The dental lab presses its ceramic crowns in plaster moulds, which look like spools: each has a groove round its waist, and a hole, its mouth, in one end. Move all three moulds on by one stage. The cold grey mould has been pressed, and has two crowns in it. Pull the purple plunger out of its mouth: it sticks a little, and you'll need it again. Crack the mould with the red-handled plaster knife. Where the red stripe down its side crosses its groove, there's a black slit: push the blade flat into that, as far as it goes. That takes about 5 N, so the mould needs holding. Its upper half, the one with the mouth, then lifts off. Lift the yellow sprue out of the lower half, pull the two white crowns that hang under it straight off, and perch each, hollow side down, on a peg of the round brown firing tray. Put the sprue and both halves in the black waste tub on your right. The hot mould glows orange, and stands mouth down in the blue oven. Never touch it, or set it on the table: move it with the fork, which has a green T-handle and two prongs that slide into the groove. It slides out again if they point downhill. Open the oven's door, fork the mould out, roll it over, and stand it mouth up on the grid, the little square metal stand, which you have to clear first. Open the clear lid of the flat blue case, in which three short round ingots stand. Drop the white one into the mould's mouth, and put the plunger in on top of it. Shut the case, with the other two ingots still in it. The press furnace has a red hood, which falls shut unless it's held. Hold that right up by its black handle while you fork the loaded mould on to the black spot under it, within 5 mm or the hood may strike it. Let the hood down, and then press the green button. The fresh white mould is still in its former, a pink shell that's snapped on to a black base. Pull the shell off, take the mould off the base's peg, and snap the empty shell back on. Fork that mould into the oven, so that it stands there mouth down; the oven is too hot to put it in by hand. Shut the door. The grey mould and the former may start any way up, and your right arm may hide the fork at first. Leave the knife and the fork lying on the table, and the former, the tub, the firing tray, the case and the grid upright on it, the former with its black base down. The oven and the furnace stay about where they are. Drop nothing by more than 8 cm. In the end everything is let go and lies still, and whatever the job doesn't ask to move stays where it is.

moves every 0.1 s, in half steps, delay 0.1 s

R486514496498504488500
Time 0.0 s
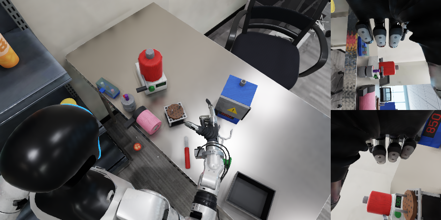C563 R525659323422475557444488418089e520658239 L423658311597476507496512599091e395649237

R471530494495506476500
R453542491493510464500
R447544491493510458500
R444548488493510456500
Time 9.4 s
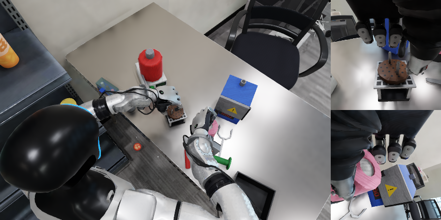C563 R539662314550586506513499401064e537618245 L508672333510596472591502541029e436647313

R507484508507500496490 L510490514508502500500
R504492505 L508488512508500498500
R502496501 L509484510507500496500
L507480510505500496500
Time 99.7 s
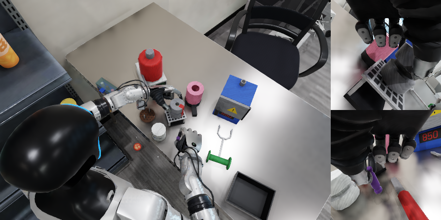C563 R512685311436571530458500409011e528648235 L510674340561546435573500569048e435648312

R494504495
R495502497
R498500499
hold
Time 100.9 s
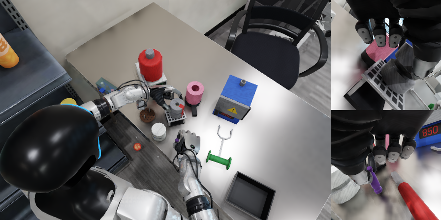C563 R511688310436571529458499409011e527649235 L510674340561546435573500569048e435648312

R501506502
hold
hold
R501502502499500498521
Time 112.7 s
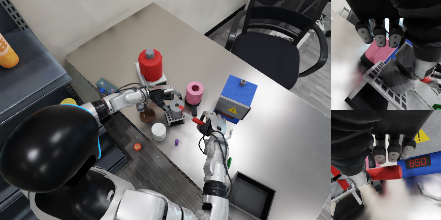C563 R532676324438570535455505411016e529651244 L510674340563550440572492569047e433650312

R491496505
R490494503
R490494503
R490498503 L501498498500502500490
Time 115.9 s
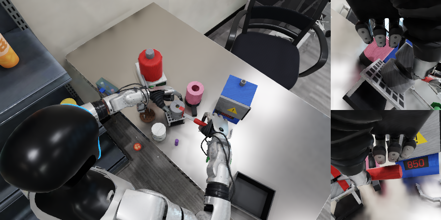C563 R534675322437570534457506410016e530650243 L510674339562550439573493568047e433650312

R511502495
R509502495
R507502496
R507502496
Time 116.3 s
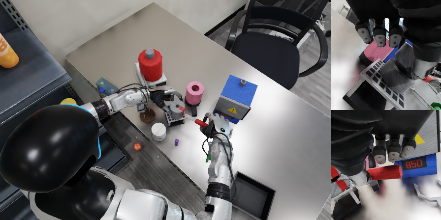C563 R534675322437570534457506410016e530649243 L510674339562550439573493568047e433650312

R507502496
R505502496
R504502499
hold
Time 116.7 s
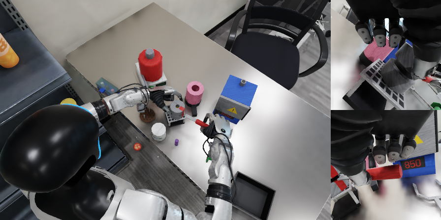C563 R535676321438570535456506410016e530649243 L510674339562550439573493568047e433650312

hold
hold
L499500502500500500529
L499500502500500500529
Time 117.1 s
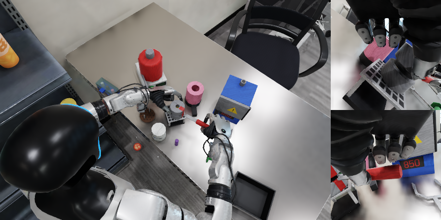C563 R535676321438570535456505410016e530649242 L510674339562550439573494569052e433650312

L501498502501500498519
L503490503
L502490501
L502492501
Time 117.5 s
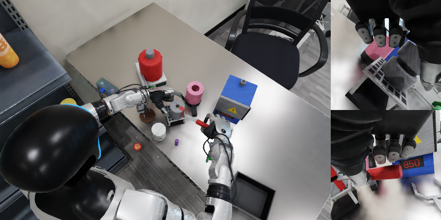C563 R535676321438570535456505410016e530649242 L510675339562550439573494569070e433650312

L502494501
R493506490500512500490 L494468508
R487512479500526500490 L486442515
R479514473502534499490 L462434514504492499500
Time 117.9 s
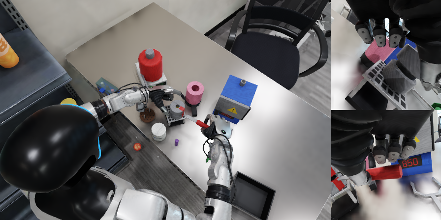C563 R534678319439570538450503413016e528650240 L508671341562551440572493569070e430649313

R480508477503536497490 L447438506505486496500
R486504483503528497490 L455456497505486496500
R486508481503526497490 L452474487506482494500
R485512479501526498490 L438488490510476493500
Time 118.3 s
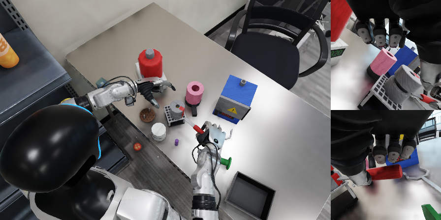C563 R532679316448569550434505425016e523654235 L499664342567552448566489574070e418647313

R480514477501526498490 L428492491513474494500
R480512477501526498490 L431488488517474493500
R480514475501528498490 L428488489517472493500
R480512477501526498490 L427490493517472495500
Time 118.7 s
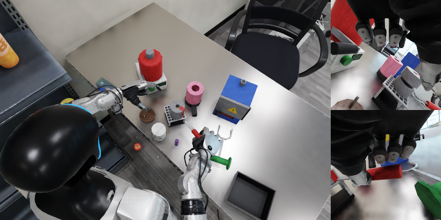C563 R530682312457569558423505437016e518658233 L485665340576554464552483584070e405647308

R480512477499528498490 L427488493519472492500
R480512475499528498490 L425488494519470492500
R478512475501526498490 L427490493519472494500
R478512475501526498490 L427488493519472494500
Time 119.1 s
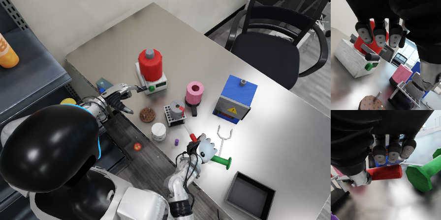C563 R527684308468570565413506451016e512662233 L472664339583553482536474590070e394645301

R478512475501528498490 L423490494519472494500
R478512477501526498490 L427490495517474495500
R475512474501528498490 L438488494517478495500
R475512474501528498490 L448490495513480496500
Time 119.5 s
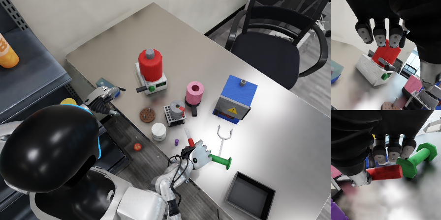C563 R525686304481569570406507467016e505665234 L459664338585552501521465591070e386639295

R478512475500526500490 L457496496510484497500
R481518479499520498490 L476496497506490498500
R482520482499516498490 L489500499
R484516490500508500490e468502497 L496502499e500496500
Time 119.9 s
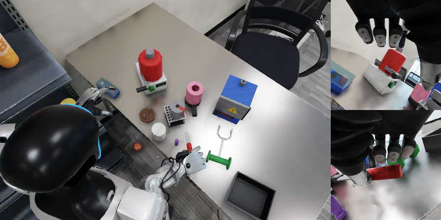C563 R523689300492570571402507482016e498667234 L454662337586550509514460591070e384636292

R484512496500504500490 L494506500
R485506498e485500498 L495508497e500496500
R485506498501502502490 L495508497
R485504498e493500498 L496506499e499498498
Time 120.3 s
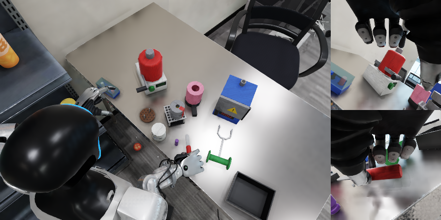C563 R523691300495570572401508485016e495667234 L454662337586550509514460591070e384636292

R485510498 L498504499
R484516501
R485518500
R486518502
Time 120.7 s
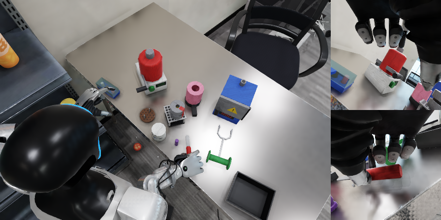C563 R523692299496570572401508486016e494667234 L453663337585551509514461591070e384635292

R486512502e493500496 Le500498500
R484510503
R484506503
R484502503
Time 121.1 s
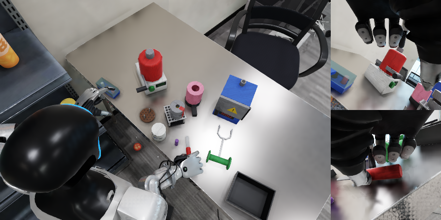C563 R523694299496570572401508486016e494667233 L453663337585551509514461591070e384635292

R484502503
R484500503
R484500503
R484500503
R488500502
R492498502
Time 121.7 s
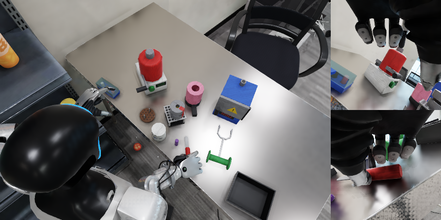C563 R522695299495570571401507485016e493667233 L453663337585551509514460591070e384635292

R496496501
hold
hold
hold
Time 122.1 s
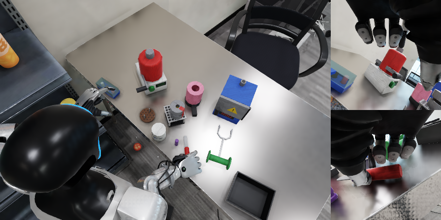C563 R521694299494569572401508485016e493667233 L453663337585551509514460591070e384635292

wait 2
R500502500500500500516
R500500500500500500516
R500500500500500500512
hold
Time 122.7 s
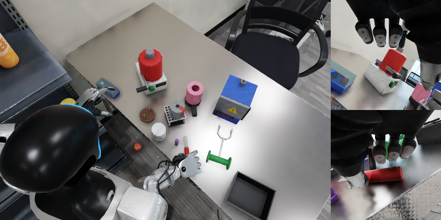C563 R521694299494569572401508485025e493667233 L453663337585551509514460591070e384635292

hold
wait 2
R500484500
R500468500
R496448514497488497508
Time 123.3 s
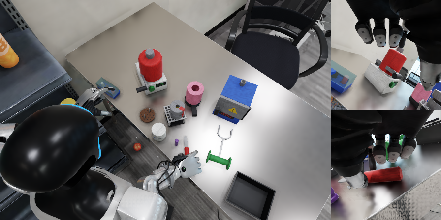C563 R521692300494569572401507485025e497667235 L453663337585551509514460591070e384635292

R496436522491476492508
R493440531486466490520
R489452531484464490517e583482552
R489460533484464488525e564478545
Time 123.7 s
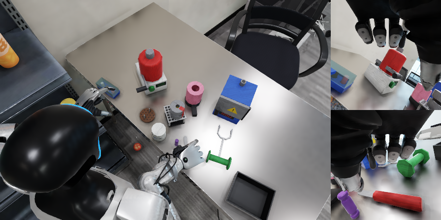C563 R519682306483574565407510465045e510665242 L453663337585551509514460591070e384635292

R495458537485460486519
R496456541485458484517
R494456542483458486510
R495454544485458486505e533476525
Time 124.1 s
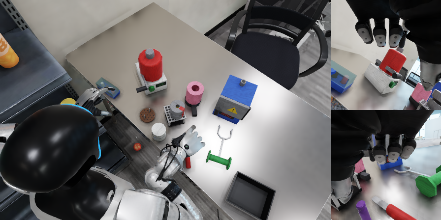C563 R517675312474581552420512442070e520661249 L453663337585551509514460591070e384635292

R495458544485458486500e530474522
R495464545486458488500
R498464547485456486500
R496470547486458488500
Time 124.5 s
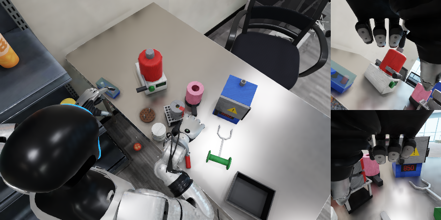C563 R516669319469588537439511422070e526655253 L453663337585551509514460591070e384635292

R498474547486458488500
R500478548486458488500
R502476547486458488500
R500474548486460490500
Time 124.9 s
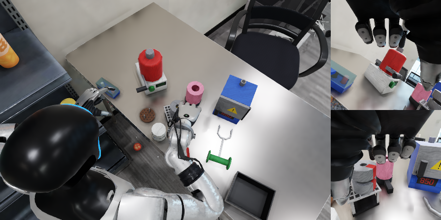C563 R514667327468593519463506407070e530649259 L453663337585551509514460591070e384635292

R501476544489464491500
R506478534494474494500
R507482529494480495500
R509480529496482495500
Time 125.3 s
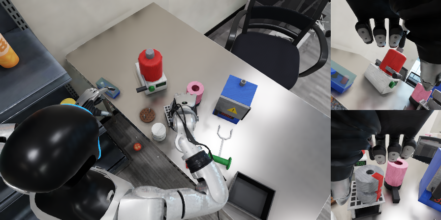C563 R512666332470595505483500402070e532644264 L453663337585551509514460591070e384635292

R509480529498484494500
R508484525498486494500
R508484520501492498500
R509488516
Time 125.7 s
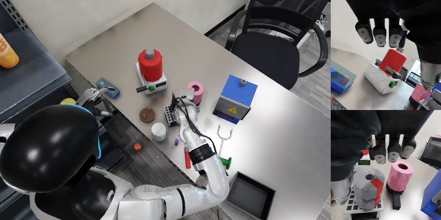C563 R512666335474597499493497400070e532642266 L453663337585551509514460591070e384635292

R510492512
R510490512505502503500
R509488510505502503500
R509484510505504503500
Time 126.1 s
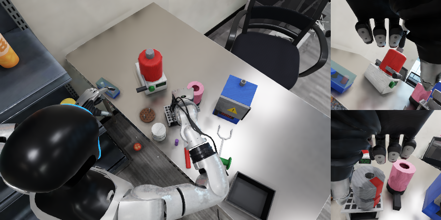C563 R512667335474597498494496400070e532642267 L453663337585551509514460591070e384635292

R507482508505504503500
R507482508505504503500
R507480510505504503500
R507482508505502503500
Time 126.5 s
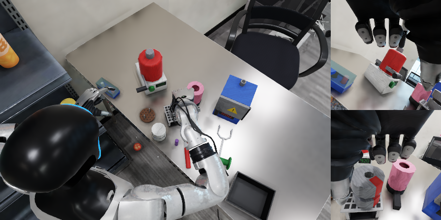C563 R512667335474596499494497400070e532642267 L453663337585551509514460591071e384635292

R506486506
R503492503
R503494503
R502496501
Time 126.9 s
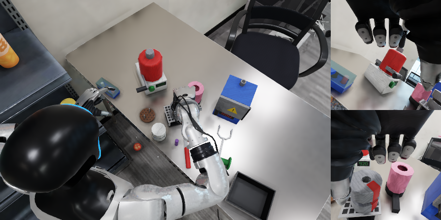C563 R513665336473596500493498400070e532642267 L453663337585551509514460591071e384635292

hold
hold
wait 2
R500512500
R501520498500498500500
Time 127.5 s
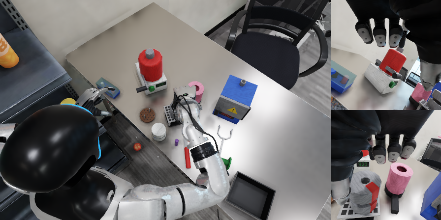C563 R513665336473596501493499400070e532642267 L453663337585551509514460591071e384635292

R501524498
R499520496
R499518498498498499500
R499522498498496499500
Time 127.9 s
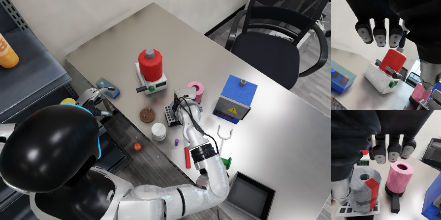C563 R513667336472596501494499400070e532642266 L453663337585551509514460591071e384635292

R501526496
R501526496
R499520496500498500500
R498514499
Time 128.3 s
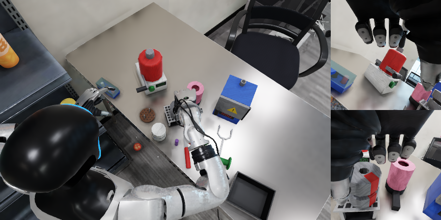C563 R514670336473596500495499400070e532643266 L453663337585551509514460591071e384635292

R498510499
R498508499
R497508497
R497506497
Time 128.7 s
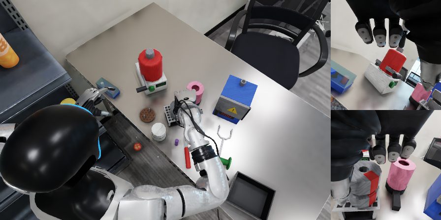C563 R514671336472596501496499400070e532643265 L453663337585551509514460591071e384635292

R498506499
hold
hold
hold
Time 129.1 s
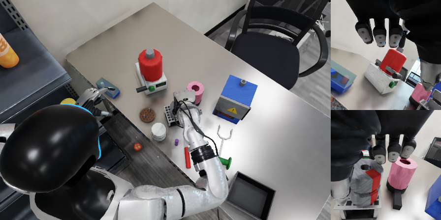C563 R513671336473596500496499400070e532644265 L453663337585551509514460591071e384635292

R500500500500500500464
R500500500500500500464
R500498500500500500484
R500498500500500500487
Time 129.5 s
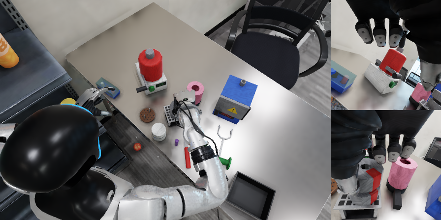C563 R513671336473596500496499400051e532644265 L453663337585551509514460591071e384635292

R500500500500500500487
R500500500500500500487
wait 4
R500482500
R500464500
R500450500
R501444502
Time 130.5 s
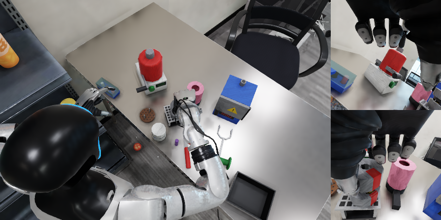C563 R514668335474596499496498400051e532642266 L453663337585551509514460591071e384635292

R500462500
R500478500
R500492500
R501492502
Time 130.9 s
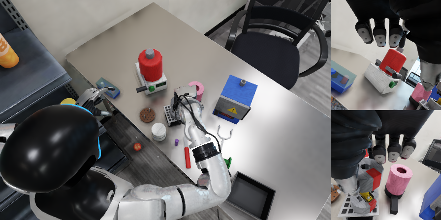C563 R513664335473596499496498400051e533641267 L453663337585551509514460591071e384635292

R501494502
R501494502
hold
hold
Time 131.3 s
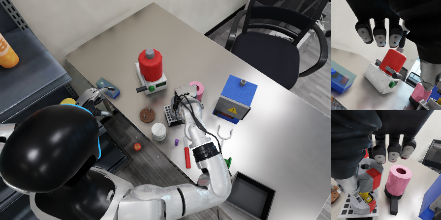C563 R514663336473596500496499400051e533640267 L453663337585551509514460591071e384635292

hold
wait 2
R501492498
R505484494
R521490473500506500490
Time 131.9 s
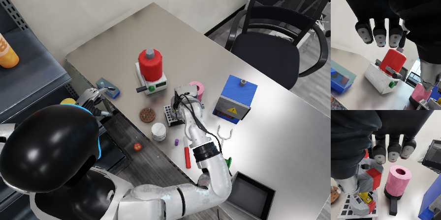C563 R514662335473596500496499400051e533640265 L453663337585551509514460591071e384635292

R537500451500510500490
R531504457500510500490
R529498458502510501490
R535500451505512503490
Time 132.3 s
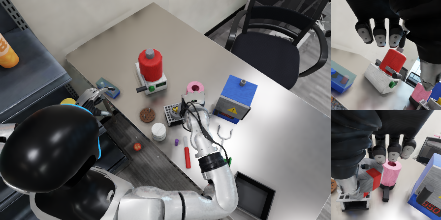C563 R520662328473596501490498400051e535638257 L453663337585551509514460591071e384635292

R548504439502514501490
R545498442504514501490
R546494444506514500490
R547496442506514500490
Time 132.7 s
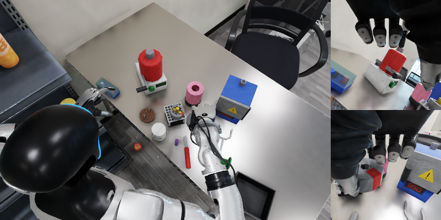C563 R529664316473596502480497402051e536636245 L453663337585551509514460591071e384635292

R549496443506514500490
R552494444506514498490
R552496444506514498490
R553498440506514498490
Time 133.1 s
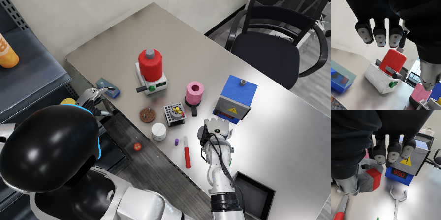C563 R537665305474596506472498404051e533634233 L453663337585551509514460591071e384635292

R556502437504516499490
R558504436502516499490
R557506434502516499490
R558508430500516500490
